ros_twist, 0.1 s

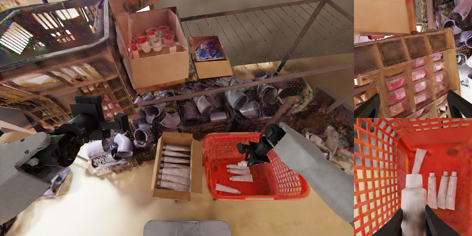R 413 -276 611, -29 29 -91, 95 2 -30, 23. L 456 281 985, 82 -7 -56, -57 -4 -82, 78. Base. Head 0 58. Camera 163 60 1422, 52 0 -85, 0 -100 0

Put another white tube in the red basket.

right_twist: {linear: {x: -0.005, y: -0.088, z: -0.244}, angular: {x: -0.15, y: 0.14, z: -0.08}}
right_gripper: {position: 0.010}
left_twist: {linear: {x: 0.000, y: 0.000, z: 0.000}, angular: {x: 0.00, y: 0.00, z: 0.00}}
left_gripper: {position: 0.078}
cmd_vel: {linear: {x: 0.000, y: 0.000}, angular: {z: 0.00}}
head: {pan: 0.00, tilt: 0.00}
